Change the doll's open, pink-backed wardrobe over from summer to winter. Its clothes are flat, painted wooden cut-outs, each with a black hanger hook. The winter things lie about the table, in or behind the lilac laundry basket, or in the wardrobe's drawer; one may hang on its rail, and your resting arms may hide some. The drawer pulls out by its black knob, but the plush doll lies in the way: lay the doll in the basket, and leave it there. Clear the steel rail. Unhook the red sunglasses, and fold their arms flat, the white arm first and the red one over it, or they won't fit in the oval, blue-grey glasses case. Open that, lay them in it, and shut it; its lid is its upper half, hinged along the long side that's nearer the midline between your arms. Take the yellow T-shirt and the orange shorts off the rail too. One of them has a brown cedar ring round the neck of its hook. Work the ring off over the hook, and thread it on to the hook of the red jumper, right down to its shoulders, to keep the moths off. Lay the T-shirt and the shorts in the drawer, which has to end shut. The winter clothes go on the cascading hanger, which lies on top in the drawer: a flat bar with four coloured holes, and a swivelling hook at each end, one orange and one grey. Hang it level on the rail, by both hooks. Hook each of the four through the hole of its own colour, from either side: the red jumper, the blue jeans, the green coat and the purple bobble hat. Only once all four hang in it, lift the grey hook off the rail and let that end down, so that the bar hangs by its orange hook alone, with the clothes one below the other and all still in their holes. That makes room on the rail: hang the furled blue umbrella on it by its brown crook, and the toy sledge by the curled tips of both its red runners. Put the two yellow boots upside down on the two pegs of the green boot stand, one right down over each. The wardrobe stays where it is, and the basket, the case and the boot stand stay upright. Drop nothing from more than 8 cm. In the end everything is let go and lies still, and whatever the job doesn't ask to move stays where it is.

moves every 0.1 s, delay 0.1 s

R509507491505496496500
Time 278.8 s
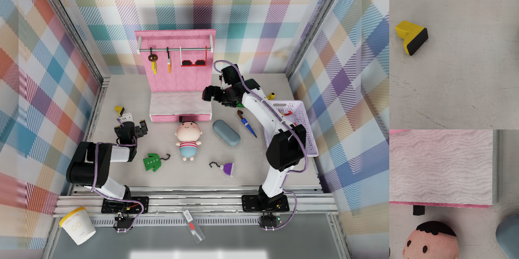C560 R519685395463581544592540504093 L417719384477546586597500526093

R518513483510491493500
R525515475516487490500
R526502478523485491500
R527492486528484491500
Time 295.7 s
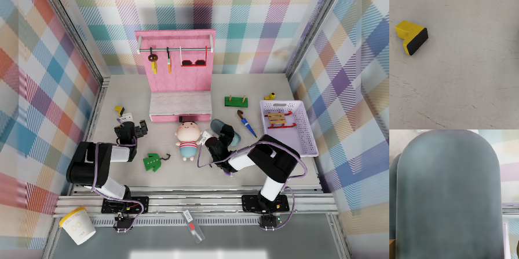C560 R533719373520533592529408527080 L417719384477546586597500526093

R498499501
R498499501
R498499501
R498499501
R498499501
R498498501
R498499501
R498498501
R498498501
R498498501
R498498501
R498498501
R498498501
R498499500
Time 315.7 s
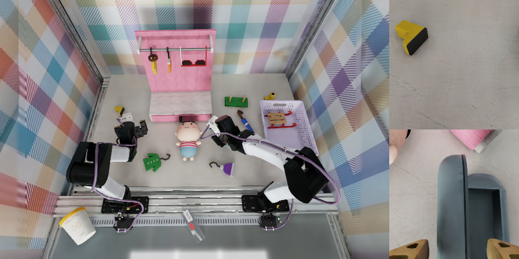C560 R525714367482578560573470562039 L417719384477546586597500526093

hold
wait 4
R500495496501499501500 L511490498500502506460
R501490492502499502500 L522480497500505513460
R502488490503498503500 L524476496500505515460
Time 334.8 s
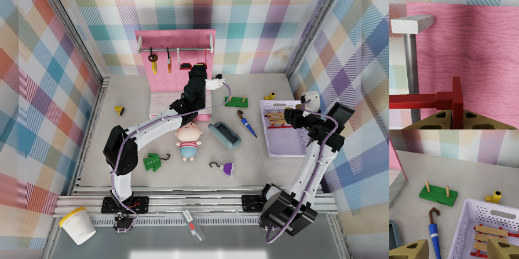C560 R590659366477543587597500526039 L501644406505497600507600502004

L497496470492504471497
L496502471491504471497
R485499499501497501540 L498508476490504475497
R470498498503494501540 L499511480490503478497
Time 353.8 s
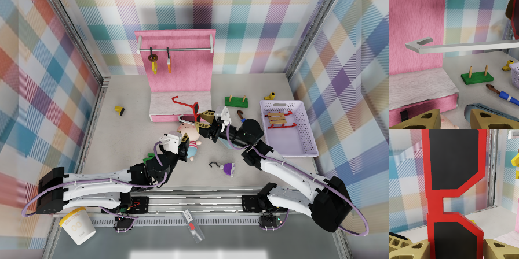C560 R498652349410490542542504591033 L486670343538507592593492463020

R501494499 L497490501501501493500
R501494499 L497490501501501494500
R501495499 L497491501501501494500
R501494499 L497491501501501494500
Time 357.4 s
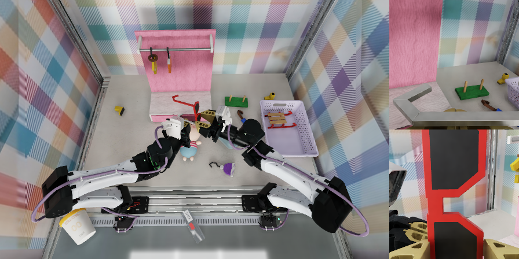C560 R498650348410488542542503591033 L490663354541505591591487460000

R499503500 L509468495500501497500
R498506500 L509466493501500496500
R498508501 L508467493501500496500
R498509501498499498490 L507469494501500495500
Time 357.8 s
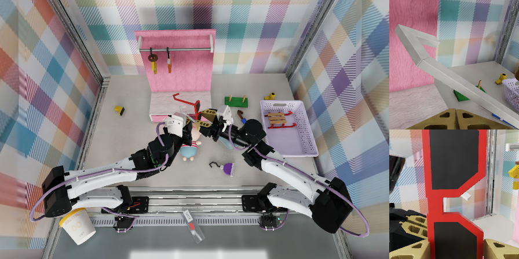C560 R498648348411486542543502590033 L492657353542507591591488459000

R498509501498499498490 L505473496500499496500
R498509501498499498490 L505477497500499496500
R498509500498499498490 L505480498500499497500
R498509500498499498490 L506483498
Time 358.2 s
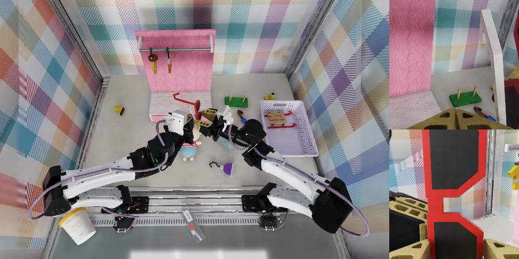C560 R499648349411485543543502590033 L494651352542505591590487459000

R497509500498499498490 L505487499
R498509500498499498490 L505490499
R498509500498499497490 L505491499
R498510501498499497490 L506491499
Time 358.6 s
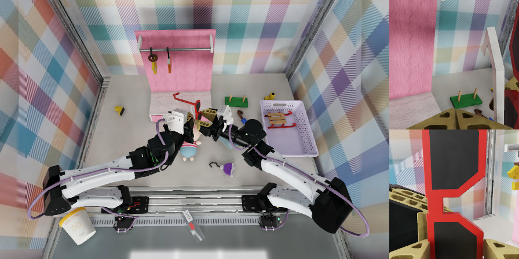C560 R499648349411485543543502590033 L493649352541505591591487460000

R498510500498499498490 L506491499
R498510500498499497490 L506492499
R497510500498499497490 L506491499
R498510500498499497490 L506492499
R498509500498499498490 L506491499
R498510501498499497490 L506491499
R498509500498499498490 L506491499
R498510500498499497490 L506491499
R497509500498499498490 L506492499
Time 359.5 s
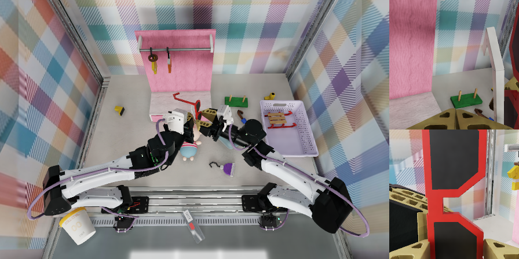C560 R499648349411485543543502590033 L493649352540506591591487461000

R497510500498498497490 L505492499500501497500
R497510500498498497490 L504493498500502497500
R497510499498498497490 L504493497501502497500
R497510499498498497490 L504493497501502497500
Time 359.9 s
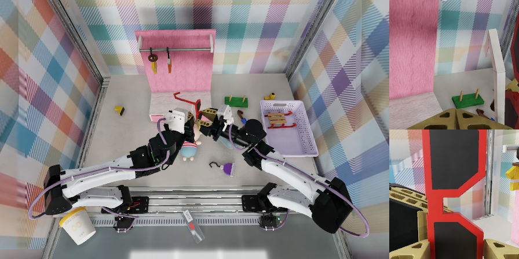C560 R499648349411485543544502590033 L494649352539506592592488462000

R497510499498498497490 L505493497501502497500
R497510499498498497490 L505493497501502497500
R497510499498498497490 L504493498501502497500
R497510499498498497490 L504493498501502497500
R497510499498498497490 L505493498501502497500
R497510499498498497490 L505493498501502497500
R497510499498498497490 L505493498501502497500
R497509499497498498490 L504493498501502497500
R497509499497499498490 L504493498501502497500
R497509500498499498490 L504493498501502497500
R497509500498499498490 L504493498501502497500
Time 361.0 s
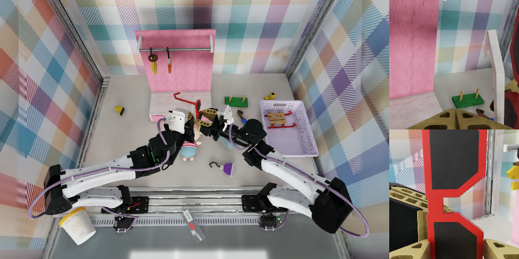C560 R499648349411485543543502590033 L494649352539506592592488462000

R497509500498499498490 L504493498501502497500
R497508500498499498490 L504493498501502497500
R497508500498499498490 L504493498501502497500
R497508500498499498490 L496494490501502497500
R497508499498499498490 L488495483500502497500
R497508500498499498490 L484496480500502497500
R498506500 L479501484
R500502501 L477504496499497503500
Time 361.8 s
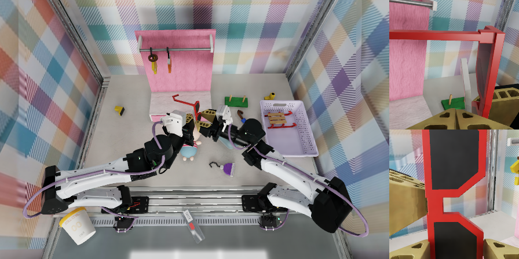C560 R498650349410488541541503591033 L493642346545500589588481456000

L480507503498495507500
R501499501 L479499507498495510500
R501498502 L476485508498496510500
R501498502 L472472509499496508500
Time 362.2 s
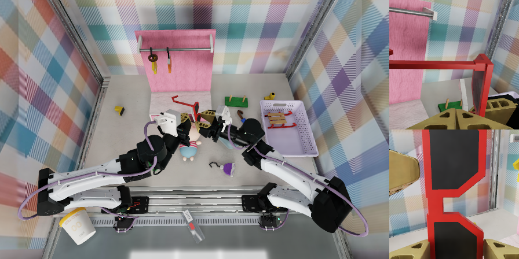C560 R498650348409489541540504591033 L491637345545500589587480456000

R501498502 L470470510500496509500
R501498502 L471475509499496511500
R501498502 L474479509499497513500
R501498502 L481496507498497514500
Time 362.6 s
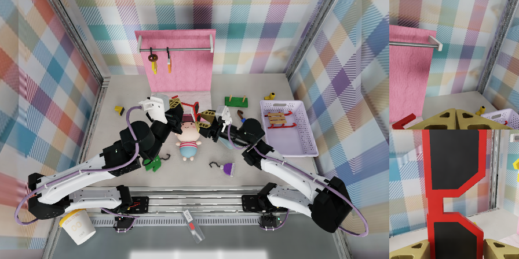C560 R498651348409489541540504591033 L484619347544495590587477456000

R501498502 L488513506497497515500
R501498502 L495528506496497516500
R502498502 L495529506496497515500
R502498502 L494525507497496513500
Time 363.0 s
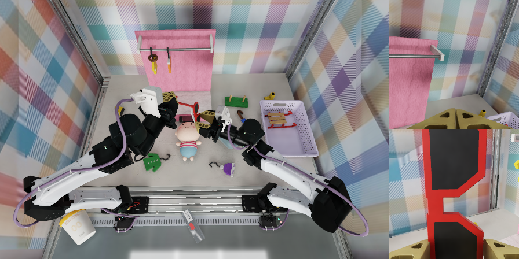C560 R498651348409489540540504592033 L483616347545496589587479455000

R502498502 L494523507497496512500
R502498502 L493522507498496512500
R502498502 L493522507498496511500
R502498502 L493521507498496511500
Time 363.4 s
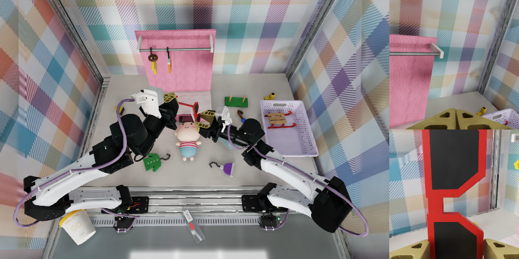C560 R498651348409489540540504591033 L483616347545497589587480455000

R502498502 L492521507498495511500
R501499501 L492521507498495511500
L492521507498495511500
L492521507498495511500
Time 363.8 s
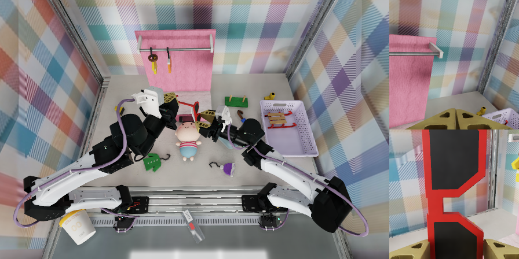C560 R498651349410489542541504591033 L483616347546497589587480455000

L492521507498495511500
L492521507498495511500
L493520506498496510500
L495517505498496507500
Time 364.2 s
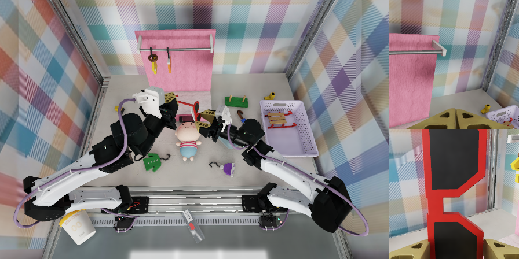C560 R498650349410489542542504591033 L482618348545499589588483456000

L496513503498497505500
L497509502499498503500
L496508502499498502500
L496507502
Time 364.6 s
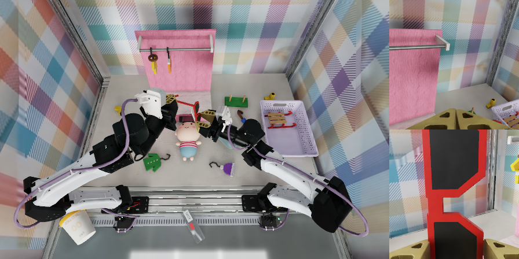C560 R498650349410488542542503591033 L482620348544502590589486457000

L496507502
L497507501
L497507501
L497506501
L496504501
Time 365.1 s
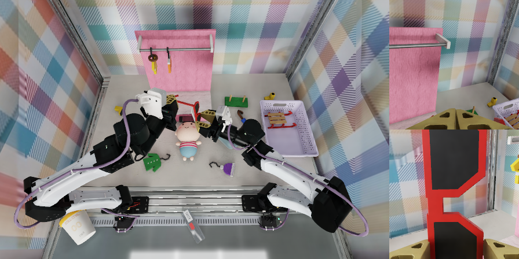C560 R498650349410488542542503591033 L482621348544502590589487457000

L496504501
L499506510
L502508519499498500500
L506511525498499499500
L514512526498501498500
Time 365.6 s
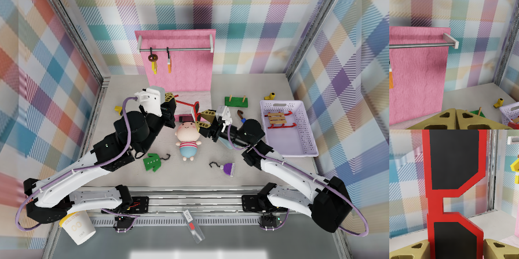C560 R498650349410488542542503591033 L480623353539504592592488461000

L516514517499503496500
L514516507500504495500
L512517500501503494500
L510515497501502493500
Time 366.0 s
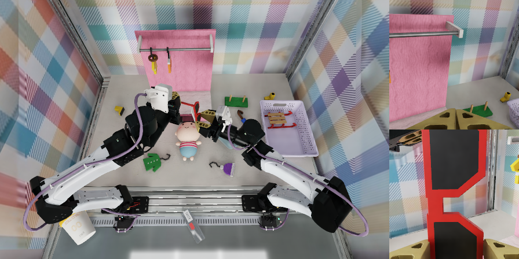C560 R498650349410488542542503591033 L484631358540508591592491461000

L512511494502502492500
L513509492501501492500
L515507489501501492500
R500498499 L514506489501500493500
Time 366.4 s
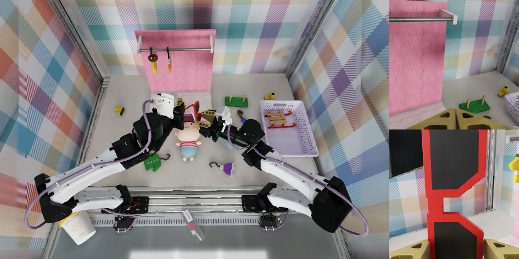C560 R498651349410488543543503590033 L487637356542507590591490459000

L510504493501499493500
L508506494501499494500
L508508495500498494500
L508509494500499495500
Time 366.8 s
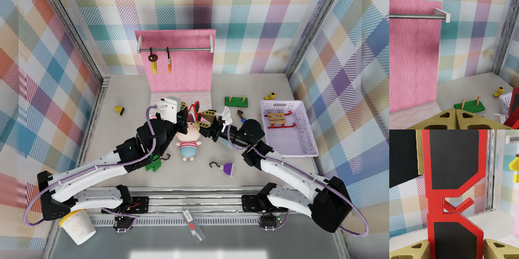C560 R498651349410488543543503590033 L489638354542506591590489459000

L507507496500499495500
L507506497500499495500
L508506497499499495500
L508507497499500496500
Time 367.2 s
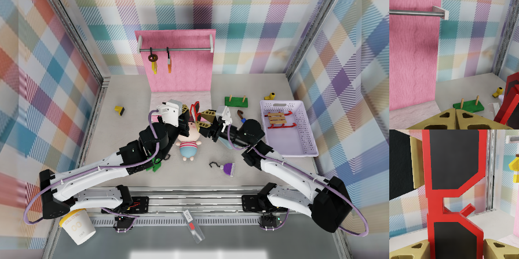C560 R498651349410488543543503590033 L490640353541504591591488460000

L509509497499500496500
L510510497499500496500
L510509497499500497500
L508507497499501497500
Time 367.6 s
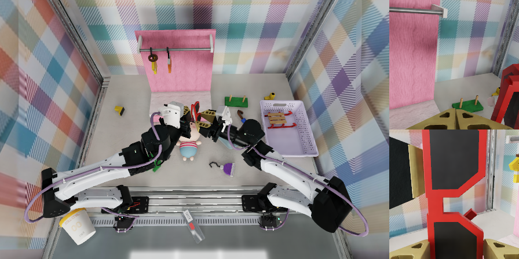C560 R498651349410488543542503590033 L492642352541504591591488460000

L506504498499500496500
L505503498499500496500
L505503498499500496500
L505502498499500496500
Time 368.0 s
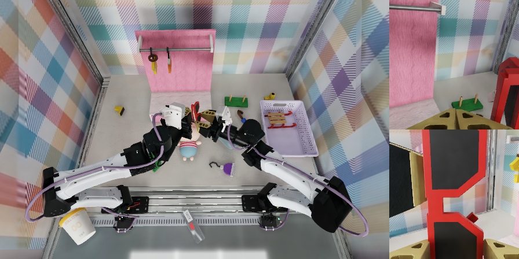C560 R498651349410488542542503591033 L492642352541505591591489460000

L505502498499500496500
L505502499499501496500
L505503499499501496500
L505502499499501496500
L504502499499500496500
L504502499499500496500
L504502499499500496500
L504503499499500496500
L505502499499501496500
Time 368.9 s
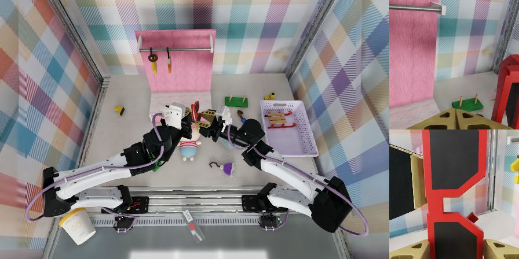C560 R498650349410488542542503591033 L492642352541505591591488460000

L504502499499501497500
L504502499499501497500
L504503499
L504502499
L504502499
L504502499
L504502499
L504503499
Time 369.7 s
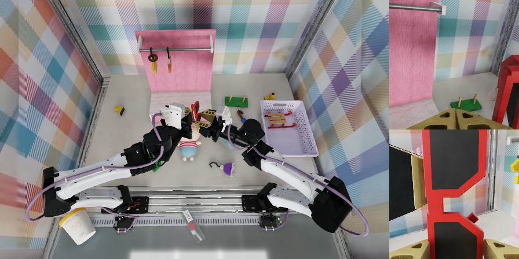C560 R498650349410488542542503591033 L492642352541505591591487460000

L503502499
L502502499
L502501499
L502502499
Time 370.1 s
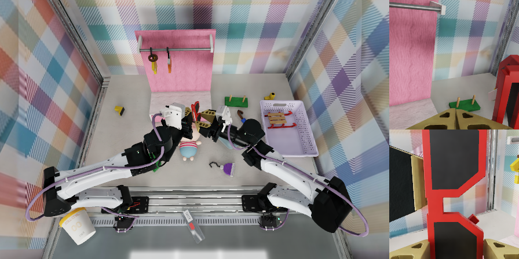C560 R498650349410488542542503591033 L493643352541504591590486460000

R512508503496501494490 L495502492
R525516506492501489490 L488502485
R527518507491501487490 L484501483
R527528509488501486490 L476494476
R523541510485500484490 L471493470501497498500
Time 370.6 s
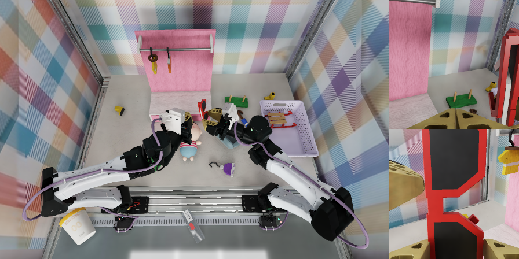C560 R506651351411497545545504589033 L491644347544504590589485457000

R521545511484501484490 L473498469
R523545510483501484490 L478501482499496502500
R523543510484501484490 L484504496499495503500
R523540510485501485490 L489506502499496504500
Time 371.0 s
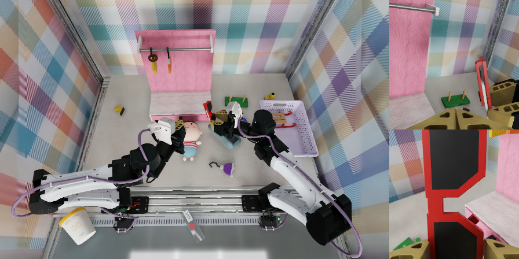C560 R514661355413516547549510587033 L487642339544502590588483456000

R523545510483501485490 L492504501499497503500
R524548510482501484490 L493504501499498503500
R523545509483501486490 L493503501499498502500
R525545508483501485490 L493503501499498502500
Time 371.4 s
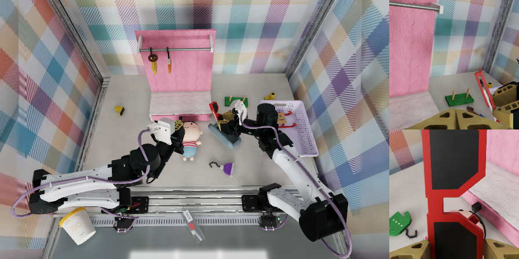C560 R522671360419534547554515583033 L486642339544503590589484457000

R526545507483501485490 L493502500
R524542506484500486490 L493502500
R525543506483500486490 L493502501
R527545506483501486490 L493502501
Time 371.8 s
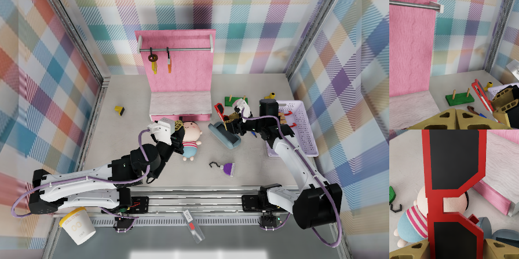C560 R529680364425549545559518579033 L486642339543503590589484458000

R527542506484502486490 L493502501
R529544505483502485490 L494502500
R530545506482503484490 L493502501
R529543506483503485490 L494501500
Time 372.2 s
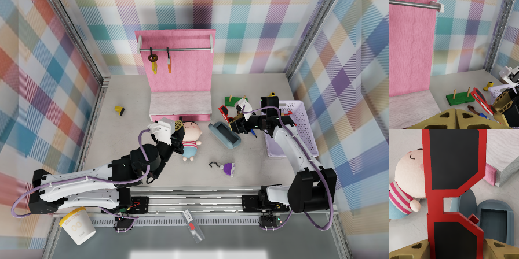C560 R537689368432562539563520575033 L486643339543503590589484458000

R528547504482503484490 L494500500
R525546502482503484490 L494500500
R523544502483503485490 L494500500
R517534498486502488490 L494499500
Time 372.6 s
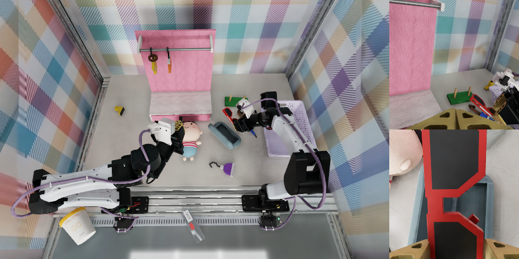C560 R543699372443575532568521571033 L486643339543504590589485458000

R512531497487502490490 L495499500
R507528496488502491490 L494499500
R504530496488502491490 L494499500
R503529495488502491490 L495499500
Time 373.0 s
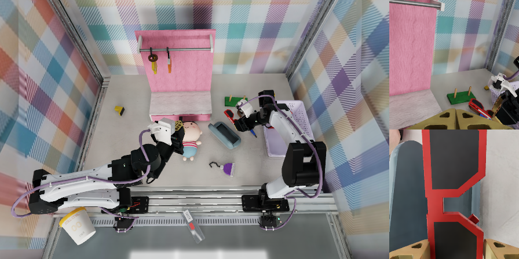C560 R547705374450582529571519568033 L486643339543504590589485458000

R501527494489502493490 L494499500
R501524494489503494490 L494499500
R502523494489503494490 L494499500
R501523495489503494490 L495499500
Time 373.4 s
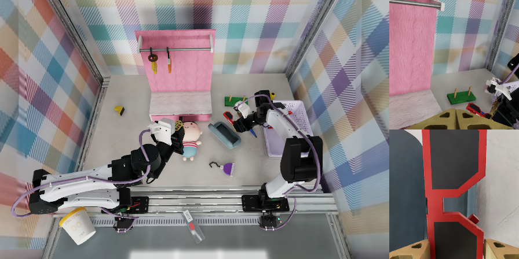C560 R547709375455585525572518567033 L486643339543504590589485458000

R501523494490503494490 L495499500
R501521492490503495490 L495499500
R502518492491503496490 L496499500
R502516492492502497490 L496499500
